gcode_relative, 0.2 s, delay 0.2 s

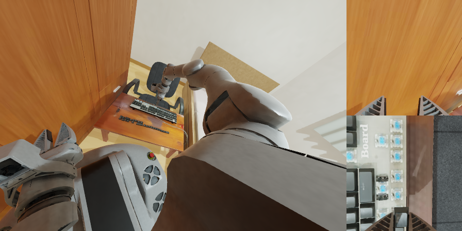R 556 -533 61, 7 -7 -100, 72 -68 10, 13. L 341 67 286, 93 -2 -36, 10 -95 30, 35. Base. Head -43 54. Camera 43 -22 687, 37 -64 -67, -56 -73 39

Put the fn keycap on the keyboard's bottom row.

T1 G91 G1 X0.2 Y-0.9 Z-0.7 A0.0 B-0.1 C-0.2 S10.2
T2 G91 G1 X0.0 Y0.0 Z0.0 A0.0 B0.0 C0.0 S35.9
